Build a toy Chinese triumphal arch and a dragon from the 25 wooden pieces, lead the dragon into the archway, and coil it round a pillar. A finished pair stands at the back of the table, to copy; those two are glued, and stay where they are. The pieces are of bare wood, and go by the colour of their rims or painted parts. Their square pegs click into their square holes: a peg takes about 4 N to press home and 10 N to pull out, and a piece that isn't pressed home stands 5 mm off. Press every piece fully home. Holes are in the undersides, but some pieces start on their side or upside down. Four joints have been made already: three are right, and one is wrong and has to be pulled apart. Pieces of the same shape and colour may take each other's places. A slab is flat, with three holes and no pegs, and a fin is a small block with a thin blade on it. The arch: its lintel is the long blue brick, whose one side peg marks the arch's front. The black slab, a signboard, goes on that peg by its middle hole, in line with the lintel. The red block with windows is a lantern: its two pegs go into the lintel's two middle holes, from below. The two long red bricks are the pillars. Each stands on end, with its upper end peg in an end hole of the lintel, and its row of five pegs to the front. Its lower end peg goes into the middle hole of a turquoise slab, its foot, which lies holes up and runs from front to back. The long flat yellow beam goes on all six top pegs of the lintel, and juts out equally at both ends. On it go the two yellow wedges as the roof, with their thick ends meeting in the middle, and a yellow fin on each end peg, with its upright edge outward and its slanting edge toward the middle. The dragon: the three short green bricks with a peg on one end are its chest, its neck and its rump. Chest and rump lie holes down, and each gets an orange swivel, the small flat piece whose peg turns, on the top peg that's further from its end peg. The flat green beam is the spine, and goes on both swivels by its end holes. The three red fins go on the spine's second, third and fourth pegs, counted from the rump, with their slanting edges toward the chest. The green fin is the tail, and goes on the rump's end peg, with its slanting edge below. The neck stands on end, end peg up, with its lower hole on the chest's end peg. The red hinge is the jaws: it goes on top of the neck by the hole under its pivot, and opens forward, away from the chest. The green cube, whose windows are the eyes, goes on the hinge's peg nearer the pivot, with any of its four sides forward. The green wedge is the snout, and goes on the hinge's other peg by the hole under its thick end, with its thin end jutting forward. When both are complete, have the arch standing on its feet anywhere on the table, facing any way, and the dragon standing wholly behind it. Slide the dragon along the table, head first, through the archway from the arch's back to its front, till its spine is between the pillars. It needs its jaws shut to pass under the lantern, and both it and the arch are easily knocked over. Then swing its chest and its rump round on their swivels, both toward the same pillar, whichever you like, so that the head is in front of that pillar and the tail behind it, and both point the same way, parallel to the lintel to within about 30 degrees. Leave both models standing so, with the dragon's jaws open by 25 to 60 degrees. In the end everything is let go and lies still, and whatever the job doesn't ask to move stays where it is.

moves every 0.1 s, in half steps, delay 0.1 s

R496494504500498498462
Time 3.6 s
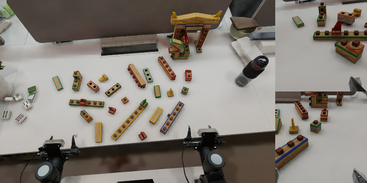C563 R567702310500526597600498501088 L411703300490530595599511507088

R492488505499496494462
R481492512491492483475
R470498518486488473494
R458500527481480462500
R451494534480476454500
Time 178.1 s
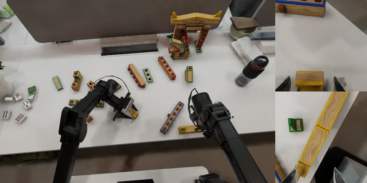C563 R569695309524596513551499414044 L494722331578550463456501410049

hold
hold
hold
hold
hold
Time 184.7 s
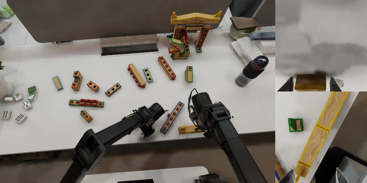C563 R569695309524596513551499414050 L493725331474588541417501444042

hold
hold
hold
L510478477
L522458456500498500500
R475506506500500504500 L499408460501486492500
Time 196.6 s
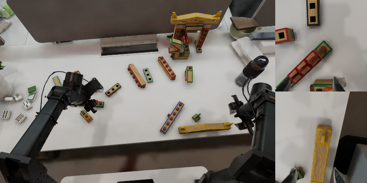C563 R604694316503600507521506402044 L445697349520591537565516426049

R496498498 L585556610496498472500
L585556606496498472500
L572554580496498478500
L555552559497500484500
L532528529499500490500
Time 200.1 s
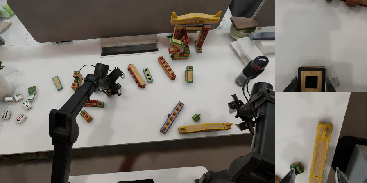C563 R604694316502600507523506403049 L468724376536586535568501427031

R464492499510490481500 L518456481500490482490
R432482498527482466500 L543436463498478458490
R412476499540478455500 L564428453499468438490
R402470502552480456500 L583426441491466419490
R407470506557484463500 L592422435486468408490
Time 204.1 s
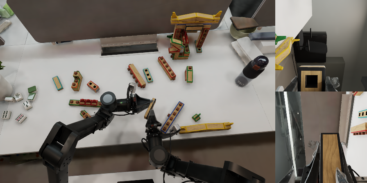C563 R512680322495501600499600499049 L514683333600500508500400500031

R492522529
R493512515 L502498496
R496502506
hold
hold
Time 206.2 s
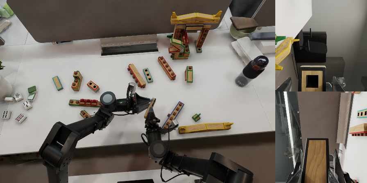C563 R511683325493500600499600500031 L514683332600500508500400499047

hold
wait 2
R514500497499500484490
R529500494497502466490
R545500490493500443490
R555502487486498429490
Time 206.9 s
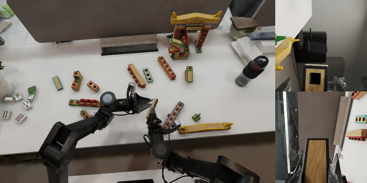C563 R515682324493502600512599499031 L514683332600500508500400500048

R559506487482496424490 L478494494502496504500
R559512487480494424490 L457490486505490508500
R557514485478492426490 L489514469523474532500
R557514485476492430490 L530548454541460556500
R559510485472488431490 L553576444552464579500
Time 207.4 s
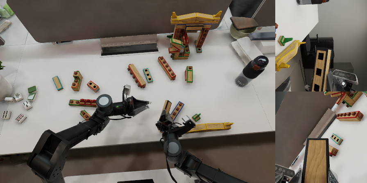C563 R529681321495518598562578489031 L511684328598511518513401492048

R564508483469486433490 L546580452557472591500
R570510478466482433490 L533574465560484597500
R576510476462478433490 L531564466560496599500
R585508473455470436490 L527562466560506601500
R587508469453466442490 L521566468558510603500
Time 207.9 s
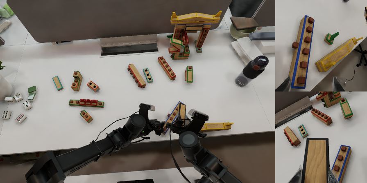C563 R546681317499544590593534484031 L525698314570556544572445457048

R577510468456464454490 L515568483545510584500
R567508471461464465490 L512562501535510563500
R558504477468464475490 L501538512519504536500
R554502478473464484490 L493512509509500515500
R546500482479468490490 L495494508
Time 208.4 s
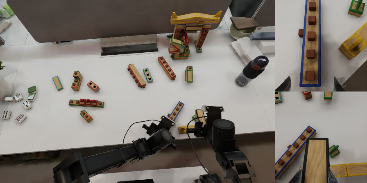C563 R566681311497570572600503501031 L530712310542571556581499441048

R538500483484470495490 L496494506
R517498491492480497490 L496494506
R498498496498488500490 L495494508
R494496501 L495494508
R496496502 L496494506
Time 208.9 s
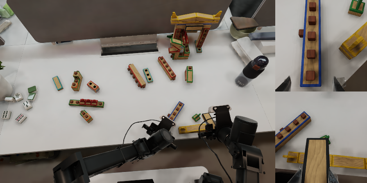C563 R572682308491577564599500515031 L530712310542571557581499441048

R498496502 L496494506
R498496502 L496494506
R498496502 L495494508
R498496504 L495494508
R496498504 L498494506
R496496502 L498496504
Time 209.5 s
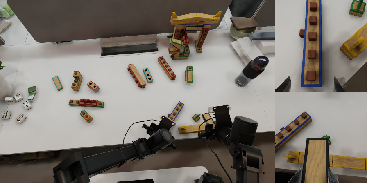C563 R572682308490577564599500515031 L530712310542571557581500441048

R498496502 L498496504
R498496502 L498496504
R498498502 L498496504
R500498502 L498496504
R500498504 L498496504
R498498504 L498496504
R496498502 L498496502
R498496502
R498496504
R498498504
R500498502
R500496502 L509520513
R498496504 L518542526
R496498502 L523560532
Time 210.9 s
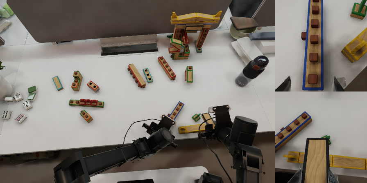C563 R572682308490577564599500515031 L531714313541570559582500443048

R498496502 L524562528
R498496502 L521534516
R498498504 L512512503
R498498504 L508502499
R498498502 L506504497
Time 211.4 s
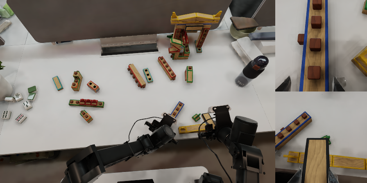C563 R572682308490577564599500515031 L533721317540570559582501443048

R500496502 L506504497
R500496502 L506504497
R498498504 L506504497
R496498504 L506506497
R498498502 L506506497
R500496502 L504506496
R498496502 L502506496
R498498504 L502506496
R498498504 L502506496
R498496502 L502506496500502500471
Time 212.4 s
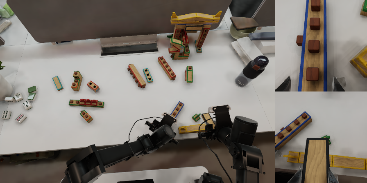C563 R572682308490577564599500515031 L533721317541570559582500443048

R498496502 L502506496500502500471
R498496502 L500506498500500502483
R498498502 L500506498498500502489
R498498502 L498508498498500502489
R498498504 L498508498498500502489
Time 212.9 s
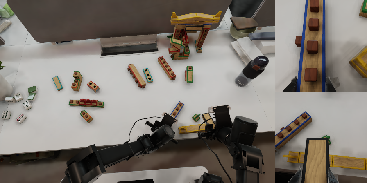C563 R572682308490576564599500515031 L534721317541570559582500442032

R473496508501494510490 L486480499501512506490
R449496514504488518490 L472452498503522512490
R407492526507478533490 L428436502510556525490
R379492534506470545490 L395428509515584531490
R360488536504466550490 L374432514526602528490
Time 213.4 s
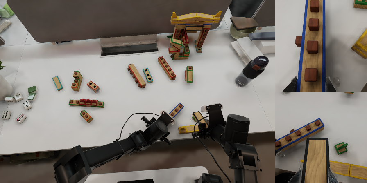C563 R557681311470572563594514530031 L521711318547574548561512421032

R354486538502464552490 L375436508533610519490
R354484538498462552490 L382438500546610506490
R352484538494460552490 L384434498555608495490
R352482536490458549490 L390434497563600485490
R353478534486454547490 L396434495570592478490
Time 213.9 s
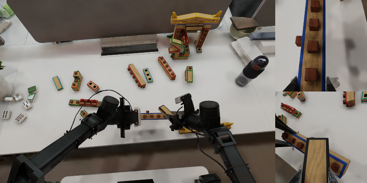C563 R523682319428556542569548554031 L490695323572564525490545411032

R357474532484452545490 L423448489560572479490
R359476528482452543490 L449460486548552480490
R391490509485464531490 L481476482525532486490
R422502493490474521490 L499484484509516491490
R463498491495486512490 L507490487501508494490
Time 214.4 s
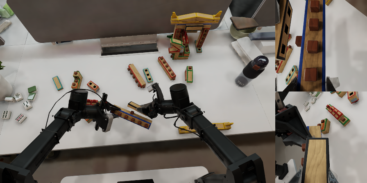C563 R497682324408539512537569562031 L476689323585551517470571436032

R486492499499494508490 L507490489499506494490
R496488500 L507490489499506494490
R498490500 L507490489499506494490
R498492500 L507492491497506494490
R498494500 L507492489497506494490
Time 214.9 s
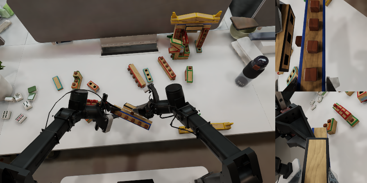C563 R494682323407536508533571563031 L477689323585551517469572437032

R498494500 L507490491497504494490
R498494500 L507490491497504492490
R498494500 L507492491497504492490
R498494500 L507490491497506494490
R500494500 L507490491497506494490
R500496500 L507492491497504494490
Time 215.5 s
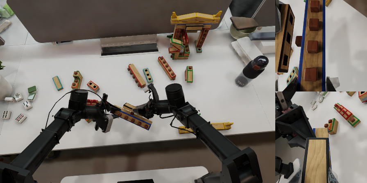C563 R493681323407535507532571563031 L477688323585551516469572438032

L507492491497504494490
L507492491497504494490
L507494491497504494490
R498502504502498502490 L507494491497504494490
R495508508505496506490 L507492491497504494490
R496508504506496504490 L507492491497504494490
R498506498 L505494490497504494490
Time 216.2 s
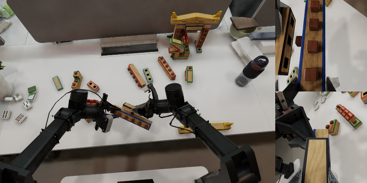C563 R493682324406533507529571564031 L477688323585551516469572438032

R500504496 L505492490497504494490
R500504498 L507492491497504494490
L507492491497504494490
L507492491497504494490
L507492491497504494490
L507492491497504494490
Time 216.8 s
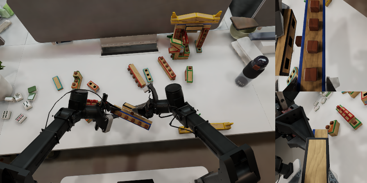C563 R493682324406532507528571565031 L477688322585550516469572437032

L505494490497504494490
L502496494
hold
hold
hold
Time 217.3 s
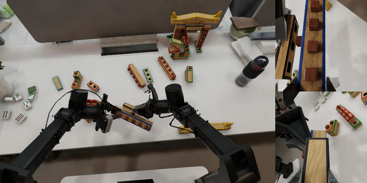C563 R493683324406532506528570565031 L478688321586548514470572437032

R504496494498502496490
R507492489497504494490
R507494491497504494490
hold
hold
hold
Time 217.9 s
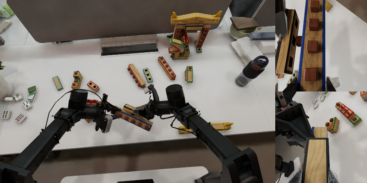C563 R494682322406534507531571563031 L477687321587548514470572437032

hold
hold
hold
hold
hold
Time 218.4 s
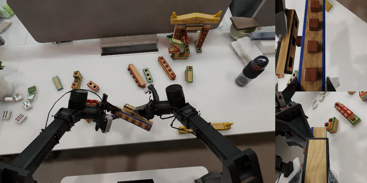C563 R494682322407535507532571563031 L477687321587548514470572437032

hold
R498498500
R496498500
hold
R498500500
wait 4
R500500498500502500490
hold
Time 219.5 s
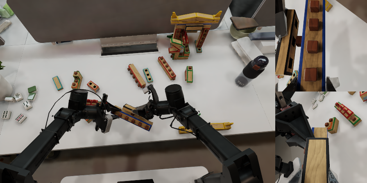C563 R493681322407535508532570563031 L477687321587548514470572437032

R498504496
R499510494
R497510494
R497508494
R497512490498498498490 L502494502502500498490
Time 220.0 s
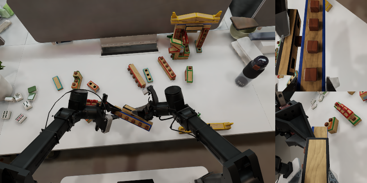C563 R493682321407535508532570563031 L477687321587548514470572437032

R495518484494496498490 L504488504504500498490
R496524478490494497490 L503484506506500497490
R494528473488494497490 L505478510508500495490
R493530469486492497490 L507472513511502493490
R495530469486492497490 L507468513513502493490
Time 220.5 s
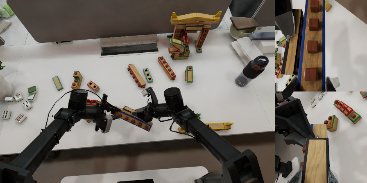C563 R493684320407536508533570563031 L477688321587548514471571436032

R494526471486492497490 L507468513513502493490
R496522476488494497490 L507470513511500493490
R499508490496498500490 L503486506506500497490
R500494504504500500490 L500502500502500502490
R500496502
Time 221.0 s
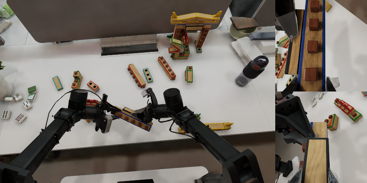C563 R492685320407536508533571563031 L477688321587548514471571436032

hold
hold
hold
R500498502502500500515
R500498502502500500515
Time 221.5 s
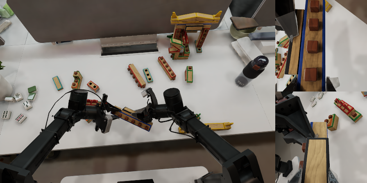C563 R492684320407536508533571563033 L477688321587548514470571437032

R500500500500500500510
hold
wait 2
R521488508
R541474515500504498500
R584474509507518489500 L526510504486496501490
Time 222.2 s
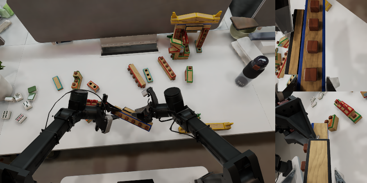C563 R494683321407537509533570563045 L477688321586548514470572437032

R612484499512530479500 L550520506474490504490
R631502493515540469500 L590544506451478506490
R637516491513546463500 L614562508437468509490
R639518490511546459500 L628570509429460508490
R641518490508544456500 L630570511429454510490
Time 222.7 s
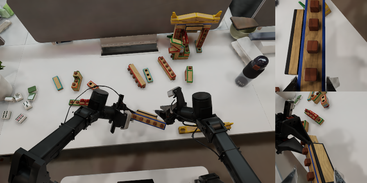C563 R525678321426552543567549556045 L499699321581558506477542412032

R642520488504542456500 L629568513435450511490
R642520486500542454500 L627568513437450511490
R626516486498536458500 L595562510453460508490
R611512487495530461500 L561556509469470505490
R565510491496516478500 L525530512486482503490
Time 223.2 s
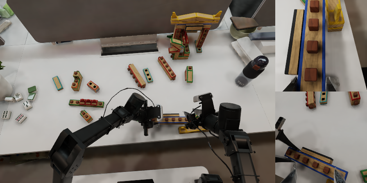C563 R554679319461567563592522534045 L524714321574567503503502400032

R525508494497506492500 L511508513498490500490
R502506496 L505494510
R500506498 L503496510
R500508498 L503496508
R502508498 L503496508
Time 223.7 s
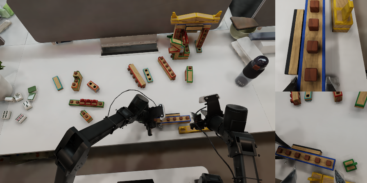C563 R559679318468570564594516529045 L525717322573569504508497400032

R502508498 L503496508
R500508498 L503496508
R500508498 L503496506
R502508498 L503496506
R502508498 L502498504
R500508498
R500508498
R502508498
R502508498 L500508502
R500508498 L500514504
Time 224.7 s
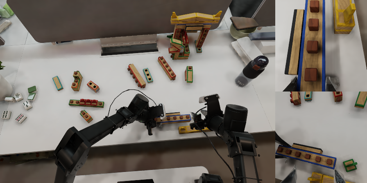C563 R559679318468570564594516529045 L526716323573568505509499400032

R500508498 L498520502
R502508498 L496524500
R502508498 L496520500
R500508498 L496516502
R500508498 L494516499
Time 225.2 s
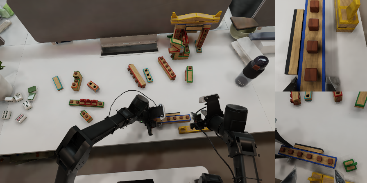C563 R559679318468570564594516529045 L526719323573568506509499400032

R502508498 L492518497498500504490
R502508498 L494514498
R500508498 L494512498
R500508498 L496508498
R502508498 L496506498
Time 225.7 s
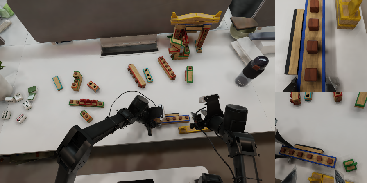C563 R559679318468570564594516529045 L525720323573568506509498400032

R502508498 L496508498
R500508498 L496508498
R500508498 L496508498
R502508498 L496508498
R500508498 L496508500
R500508498 L496506500
R502508498 L496506498
R502508498 L496506498
R500508498 L496506500
R500508498496500500480 L496506500500500502519
R502508498496500500480 L496506498500500502519
R502508498496500500489 L496506498500500502513
R500508498 L496506500
R500506498 L496508498
